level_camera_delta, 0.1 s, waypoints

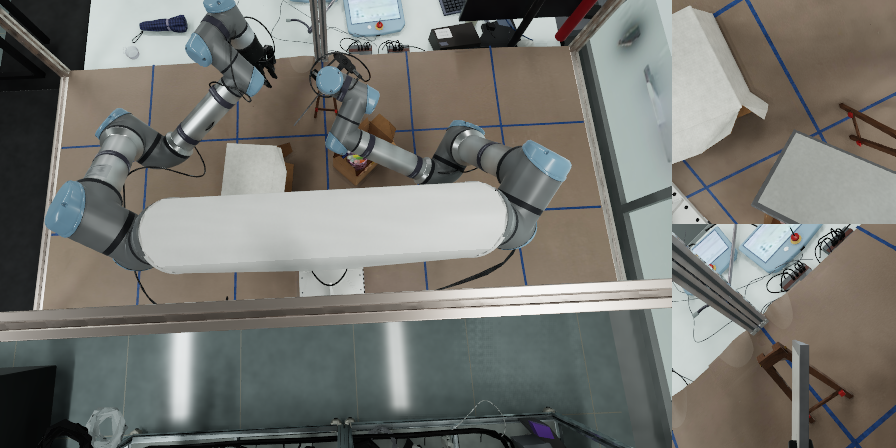R -47 1278 805, -7 87 49, 75 37 -54, 6. L -228 1176 761, 31 94 -16, 46 0 89, 36. Camera 1645, -1 98 22, 100 1 0

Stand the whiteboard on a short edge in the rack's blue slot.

R475496461536449494494 L500499500500500500501
